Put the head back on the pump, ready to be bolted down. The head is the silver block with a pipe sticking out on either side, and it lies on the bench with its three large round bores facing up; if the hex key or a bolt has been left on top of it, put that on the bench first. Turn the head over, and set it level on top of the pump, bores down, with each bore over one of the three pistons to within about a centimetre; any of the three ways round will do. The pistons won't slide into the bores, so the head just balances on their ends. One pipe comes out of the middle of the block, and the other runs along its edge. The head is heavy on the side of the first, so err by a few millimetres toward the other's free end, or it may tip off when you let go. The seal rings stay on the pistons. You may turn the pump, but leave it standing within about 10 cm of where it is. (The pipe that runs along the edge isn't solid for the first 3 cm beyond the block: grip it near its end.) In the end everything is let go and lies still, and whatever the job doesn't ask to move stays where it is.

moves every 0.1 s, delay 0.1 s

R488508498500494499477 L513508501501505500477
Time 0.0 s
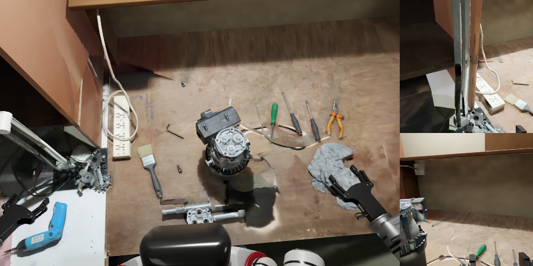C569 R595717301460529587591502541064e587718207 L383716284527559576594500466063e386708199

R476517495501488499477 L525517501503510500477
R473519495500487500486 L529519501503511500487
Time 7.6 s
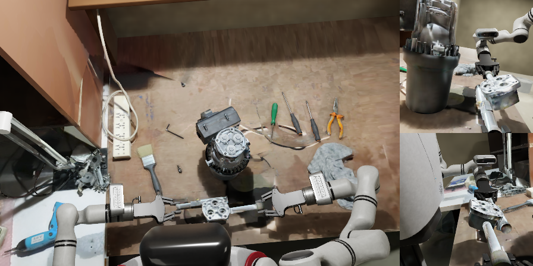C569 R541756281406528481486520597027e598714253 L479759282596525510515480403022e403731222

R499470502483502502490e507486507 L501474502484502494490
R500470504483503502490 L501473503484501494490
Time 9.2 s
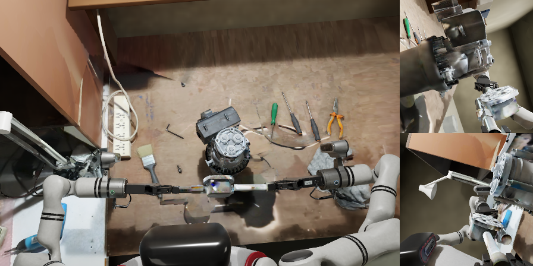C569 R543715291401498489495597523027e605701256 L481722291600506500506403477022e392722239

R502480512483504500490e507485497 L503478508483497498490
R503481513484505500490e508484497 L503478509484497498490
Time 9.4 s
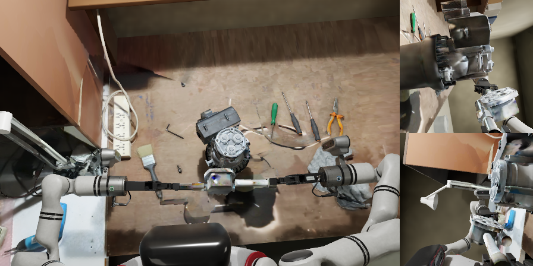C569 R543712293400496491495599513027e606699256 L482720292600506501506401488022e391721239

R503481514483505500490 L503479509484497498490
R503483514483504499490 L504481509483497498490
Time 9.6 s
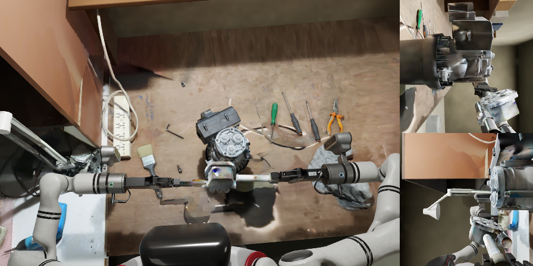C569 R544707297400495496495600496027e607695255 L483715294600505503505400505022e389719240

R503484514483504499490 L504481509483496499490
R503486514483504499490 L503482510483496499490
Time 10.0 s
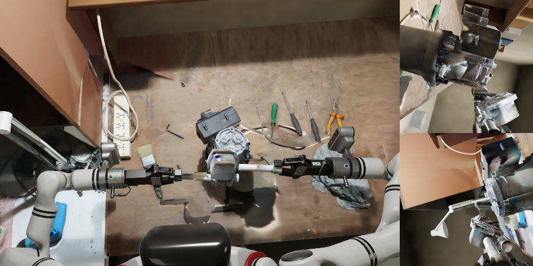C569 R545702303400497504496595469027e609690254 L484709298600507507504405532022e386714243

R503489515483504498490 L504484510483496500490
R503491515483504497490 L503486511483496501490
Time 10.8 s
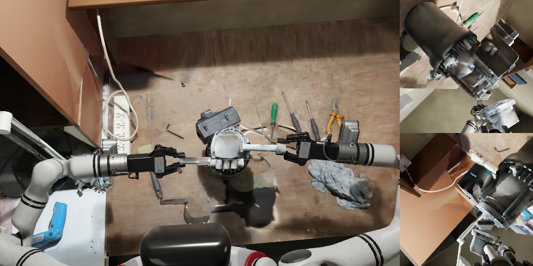C569 R548699314401510514496567426027e610680257 L486702306598518512503433574021e380700251

R501499512486502495490 L502495510485497503490
R500498507492501497490 L501496506491498502490
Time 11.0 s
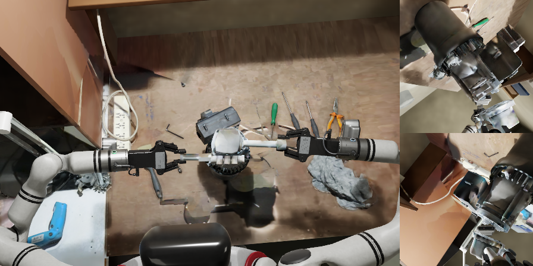C569 R548700317402515514497557418027e609677259 L487702308597522512503443582021e379696254

R499498505493501497490 L500498505492498502490
R500500505490501497490 L501500505489498502490
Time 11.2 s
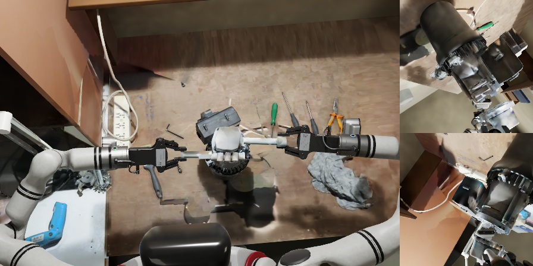C569 R548700319403518514497551414027e609676260 L487702310596524512502449586021e379692255

R500498506492501497490 L501498505491498502490
R499497503495500498490 L500498503494499501490
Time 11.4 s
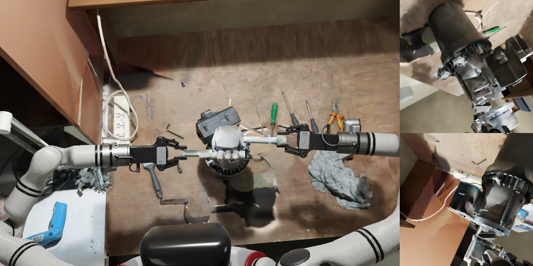C569 R549701320403522514497544410027e608675261 L487702311596527511502456590021e379690257

R499498502494500497490 L500499503494499501490
R500501502492501497490 L501501502491499502490
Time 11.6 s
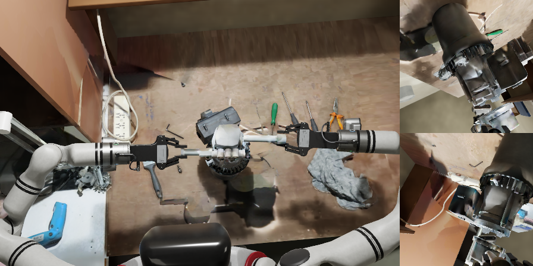C569 R549701320404524513497539408027e608674263 L487702311595528511501460592021e380688258

R500501503491501497490 L501500503490499503490
R499499502494500497490 L500499502493500502490
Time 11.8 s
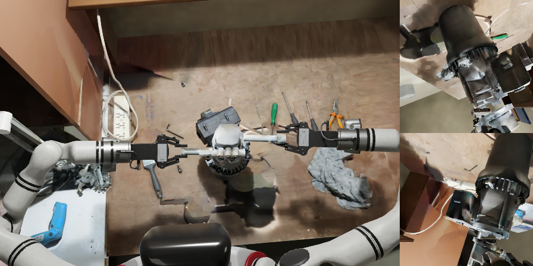C569 R549702321405528512497532405027e607673264 L487703312595531510501467594021e380686260

R498497501
R499497500
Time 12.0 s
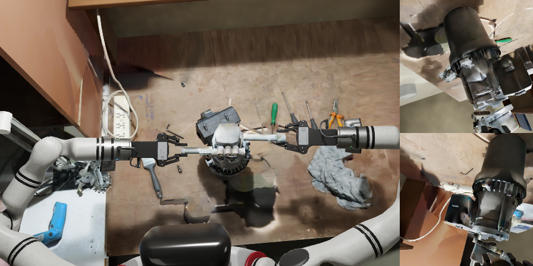C569 R549702321405530512497529404027e607672265 L487702313594533509501471596021e381684261

R499497499
R499497499
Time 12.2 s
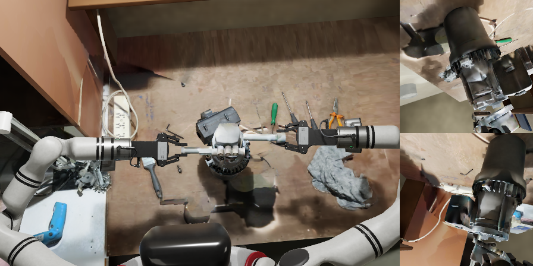C569 R549702321405530511498529404027e607672265 L487702312594533508502471596021e381684261

R499497499
R499497500
R499497500
R499497500
R502499501504500502490 L503501500503500501490
R505502502508500503490 L506502501507500502490
R506504502507500503490 L507503502508500502490
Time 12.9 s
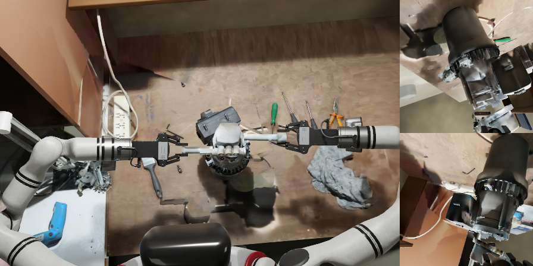C569 R550702322405528513498535406027e607673265 L488702313594533510502466594021e380684261

R504503502506500502490 L505503502507500502490
R503503502504500502490 L504503502506500501490
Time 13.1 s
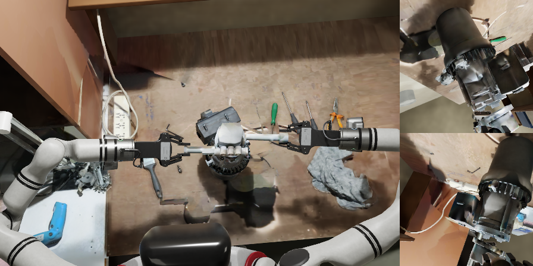C569 R551703322405526514497540408027e607674265 L490703313593534512502461592021e380684261

R502505501 L503505501
R500506500 L501506500
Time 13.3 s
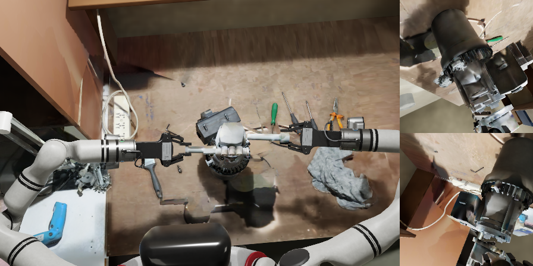C569 R552703322404525515497542409027e607675265 L490703313593534513503459591021e380685261

R499505500 L500505500
R500505500 L500504500
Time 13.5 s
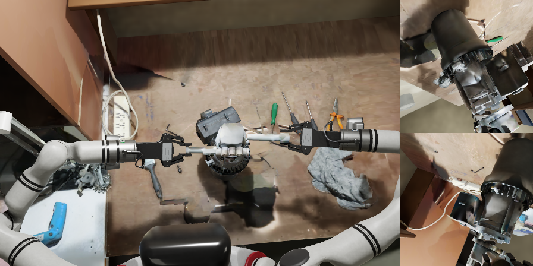C569 R552704322404525515497542409027e606676265 L490704313593534513502459591021e380685261

R500506501 L501505500
R500505500 L501504500
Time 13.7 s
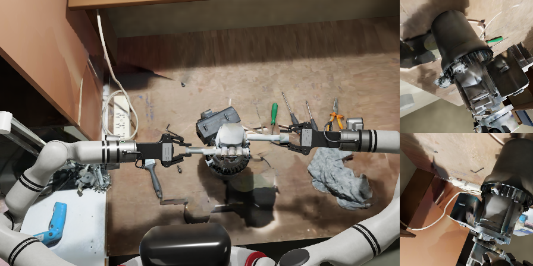C569 R552704322404525515497542409027e606676265 L490705313593534513502459591021e380685261

R499503500 L500502500
R500502501
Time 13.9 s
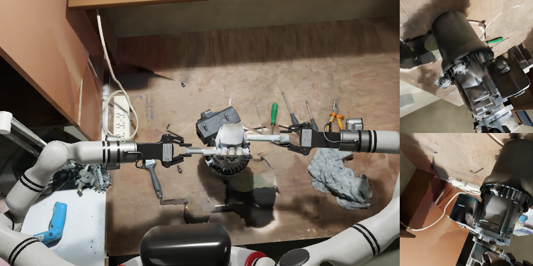C569 R552705322404525515497542409027e606677265 L490705313593534513502459591021e381686261

R500502500
R500502500
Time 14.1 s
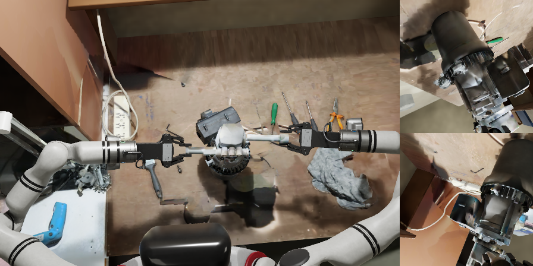C569 R552705322404525515497542409027e606677265 L490705313593534513502459591021e381686261

R500502500
R500502500
R500502500
R500502500500501499521 L501501500500500500526
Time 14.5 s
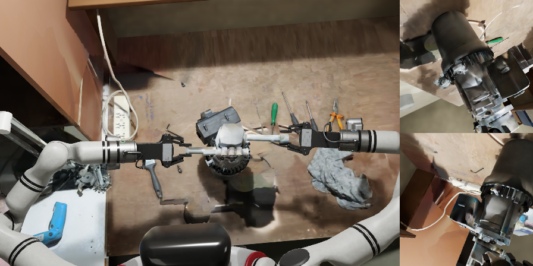C569 R551705322404525515497542409027e606677265 L490705313593534513502459591021e381686260

R500502500500501499521 L501501500500500500526
R501503501499500499517 L500501500500500501521
